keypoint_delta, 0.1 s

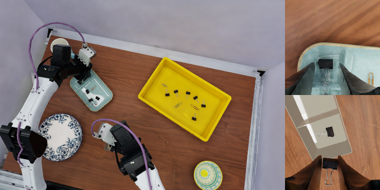R -59 759 -38, -34 93 17, 44 0 90, 19. L -274 840 294, 39 83 40, 74 -2 -68, 30. Camera 882, 0 98 21, 100 0 0

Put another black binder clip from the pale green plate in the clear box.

R496529499510500526493498492 L500498499497500504503500498
